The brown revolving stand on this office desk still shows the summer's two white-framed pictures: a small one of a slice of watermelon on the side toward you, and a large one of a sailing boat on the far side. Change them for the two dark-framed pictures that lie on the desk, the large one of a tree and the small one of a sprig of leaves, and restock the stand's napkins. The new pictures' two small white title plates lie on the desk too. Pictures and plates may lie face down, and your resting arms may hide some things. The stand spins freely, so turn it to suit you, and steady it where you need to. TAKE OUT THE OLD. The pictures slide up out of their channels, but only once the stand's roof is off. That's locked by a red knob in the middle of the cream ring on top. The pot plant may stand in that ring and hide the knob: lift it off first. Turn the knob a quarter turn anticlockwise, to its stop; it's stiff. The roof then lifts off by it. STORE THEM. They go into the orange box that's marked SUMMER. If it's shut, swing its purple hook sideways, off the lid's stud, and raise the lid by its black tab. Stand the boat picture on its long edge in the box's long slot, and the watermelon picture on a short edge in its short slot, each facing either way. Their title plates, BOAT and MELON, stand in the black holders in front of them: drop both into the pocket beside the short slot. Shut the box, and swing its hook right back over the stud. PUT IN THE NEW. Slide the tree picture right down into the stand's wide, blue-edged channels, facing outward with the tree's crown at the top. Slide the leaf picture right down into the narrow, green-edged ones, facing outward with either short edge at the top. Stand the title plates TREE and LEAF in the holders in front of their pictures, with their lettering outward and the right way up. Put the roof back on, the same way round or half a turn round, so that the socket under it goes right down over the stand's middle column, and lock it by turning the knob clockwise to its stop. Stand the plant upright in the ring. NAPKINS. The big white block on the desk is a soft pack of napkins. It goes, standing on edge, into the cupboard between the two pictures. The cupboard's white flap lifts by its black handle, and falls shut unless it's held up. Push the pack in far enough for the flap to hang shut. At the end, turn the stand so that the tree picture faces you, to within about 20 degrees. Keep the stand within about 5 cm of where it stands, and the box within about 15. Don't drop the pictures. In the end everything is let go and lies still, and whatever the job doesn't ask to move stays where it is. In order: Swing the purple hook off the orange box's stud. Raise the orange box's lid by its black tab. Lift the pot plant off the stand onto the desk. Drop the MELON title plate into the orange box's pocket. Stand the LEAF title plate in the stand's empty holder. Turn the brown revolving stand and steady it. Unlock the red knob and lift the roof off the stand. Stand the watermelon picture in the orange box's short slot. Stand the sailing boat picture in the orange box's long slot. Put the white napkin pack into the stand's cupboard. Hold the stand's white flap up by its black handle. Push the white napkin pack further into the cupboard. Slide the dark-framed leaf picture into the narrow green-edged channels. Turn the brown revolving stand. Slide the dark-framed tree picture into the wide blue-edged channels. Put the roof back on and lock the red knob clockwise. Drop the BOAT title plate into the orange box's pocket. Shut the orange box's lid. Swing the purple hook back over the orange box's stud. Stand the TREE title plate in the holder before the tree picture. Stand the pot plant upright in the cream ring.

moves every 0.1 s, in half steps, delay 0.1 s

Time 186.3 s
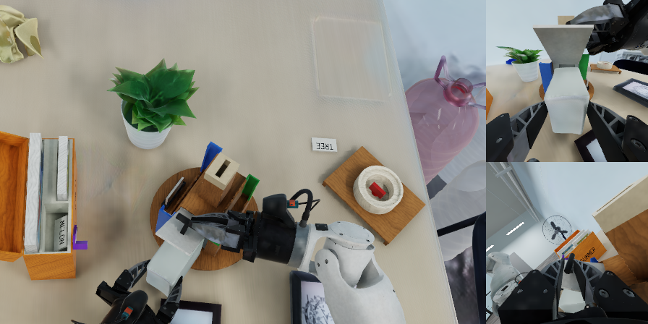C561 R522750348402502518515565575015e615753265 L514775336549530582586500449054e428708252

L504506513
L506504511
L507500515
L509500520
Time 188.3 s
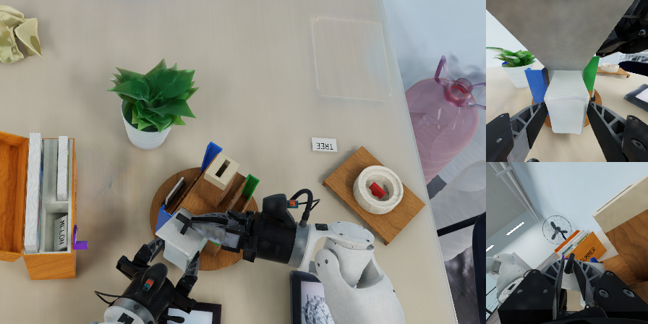C561 R522750348402502518515565575015e615753265 L521777349548529583586501449054e433717261

L502504510
L503504508
L503504508
L502504507
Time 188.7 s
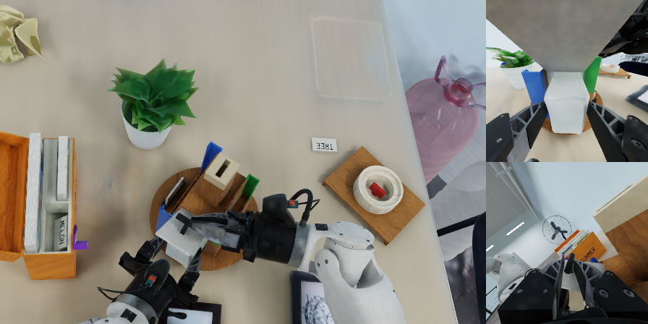C561 R522750348402502518515565575015e615753265 L522777350549528583586501449054e433717262

L499504504
hold
hold
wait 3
L497502500499500501514
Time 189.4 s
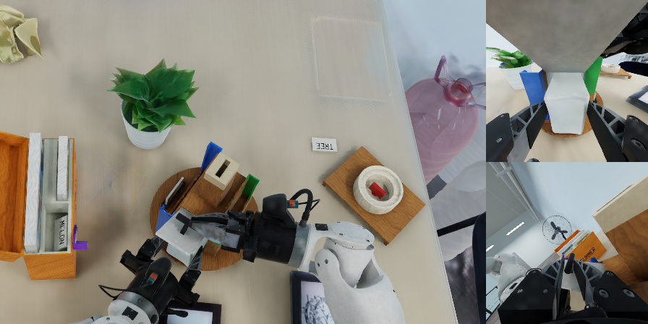C561 R522750348402502518515565575015e615753265 L522777351549529583586501449054e434718263

L497502500499500501513
L499502499500498500511
hold
hold
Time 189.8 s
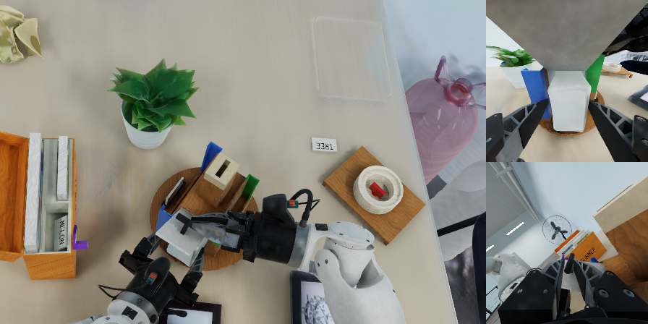C561 R522750348402502518515565575015e615753265 L522777351548529583586501450066e434718263

L503496500
L503496500
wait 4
L499500496
L494500492
L490502487
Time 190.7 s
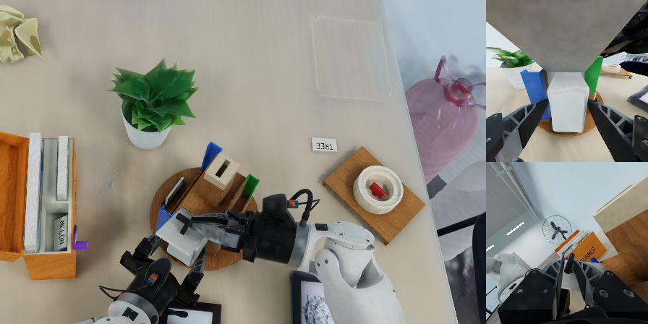C561 R522750348402502518514565575015e615753265 L522777351548529583586501450066e434718262

L490504487
L493504487
L494502489
L493502490
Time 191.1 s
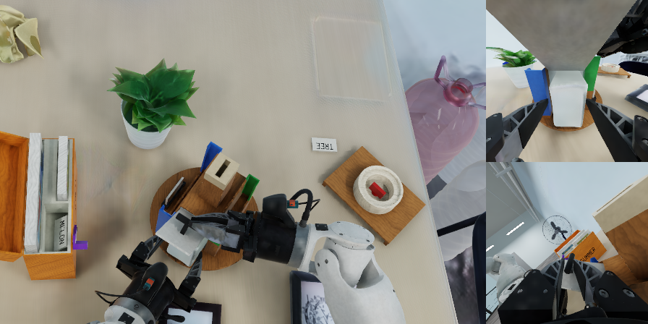C561 R522750348402502518514565575015e615753265 L521777349548529583586501450066e433717261

L493504490
L493504490
L493504490
L493502490
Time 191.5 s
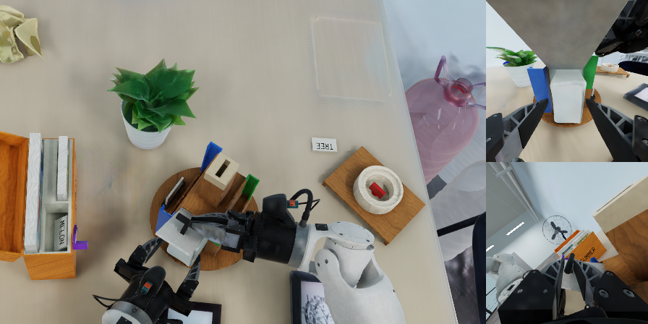C561 R522750348402502518514565575015e615753265 L520777347548529583586501450066e432716260

L493504490
L493504490
L493504490
L493502490
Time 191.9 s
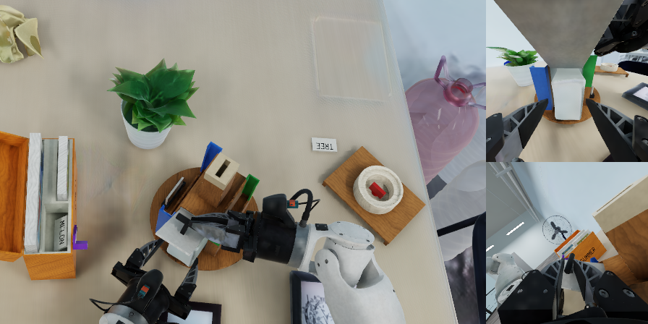C561 R522750348402502518514565575015e615753265 L519777346548529583586501450066e431715259

L494502494
L496504496
L497504497
L497504497
L497502500
L497502500
L497502500
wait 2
L497512497503502497460
